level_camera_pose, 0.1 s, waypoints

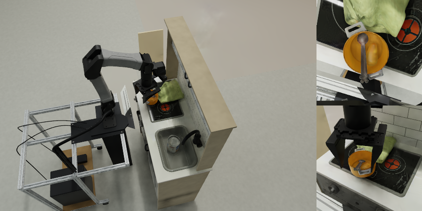R -94 1039 774, -2 100 2, 57 3 -82, 73. Camera 1135, 0 82 57, 100 0 0
R476760443498600502557503418073

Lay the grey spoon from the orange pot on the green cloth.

R481757448506600504562500422074
